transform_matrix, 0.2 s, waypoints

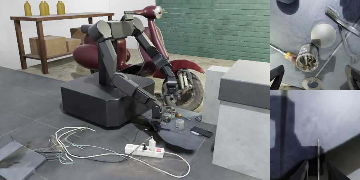R 531 -97 23, 1 -1 -100, 31 -95 1, 29. L 519 120 133, -1 0 -100, -85 -53 1, 99. Base. Camera 1305 -1434 879, -55 76 -34, 81 58 0
right matrix: 0.950 0.311 0.007 0.531 0.311 -0.950 -0.010 -0.097 0.004 0.012 -1.000 0.023; gripper: 0.029
left matrix: 0.527 -0.850 -0.008 0.519 -0.850 -0.527 -0.004 0.120 -0.001 0.009 -1.000 0.133; gripper: 0.099
base: 0.000 0.000 0.000

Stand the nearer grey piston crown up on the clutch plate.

right matrix: 0.950 0.312 0.010 0.532 0.312 -0.950 -0.008 -0.096 0.007 0.011 -1.000 0.024; gripper: 0.030
left matrix: 0.527 -0.850 -0.007 0.519 -0.850 -0.527 -0.004 0.120 -0.001 0.008 -1.000 0.133
base: 0.000 0.000 0.001
